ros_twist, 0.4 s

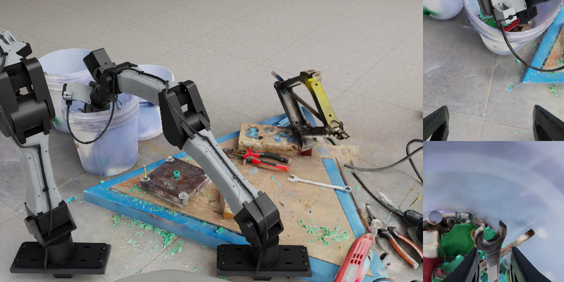R 458 257 123, 45 55 -70, 84 2 55, 28. L 261 359 292, 50 -24 -83, -42 -91 1, 73. Camera -747 -125 835, 83 1 -56, 2 -100 0

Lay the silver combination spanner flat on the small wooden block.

right_twist: {linear: {x: -0.023, y: -0.059, z: 0.164}, angular: {x: -0.12, y: -0.27, z: -0.13}}
right_gripper: {position: 0.028}
left_twist: {linear: {x: 0.000, y: 0.000, z: 0.000}, angular: {x: 0.00, y: 0.00, z: 0.00}}
left_gripper: {position: 0.074}
